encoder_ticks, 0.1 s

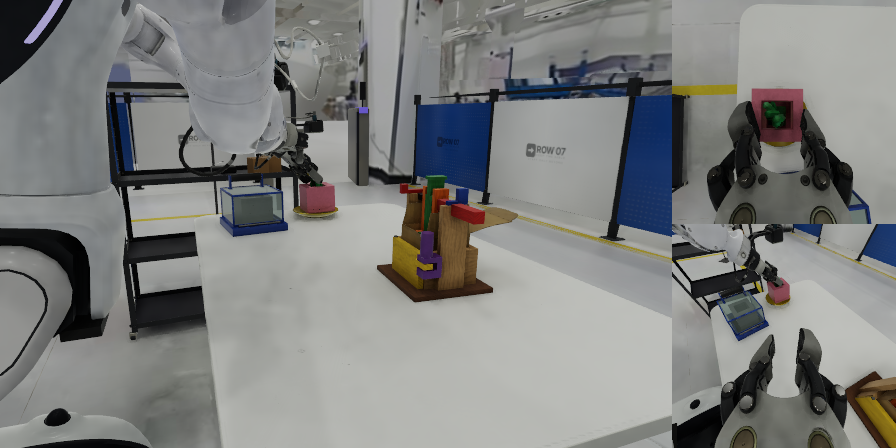R joints -21 -41 -16 -119 -30 18 -7, 361 41 210, 49 83 -25, 86 -50 2, 31. L joints 10 -22 21 -97 -9 26 -3, 512 378 104, 73 -4 -68, -2 -100 5, 55. Camera 161 -746 267, 33 91 -24, 94 -34 0
1813,1576,1866,698,1702,2255,1968,31,2157,1795,2288,943,1946,2339,2015,55

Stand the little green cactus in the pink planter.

1813,1576,1866,698,1702,2255,1968,32,2117,1837,2281,892,1962,2355,1973,55
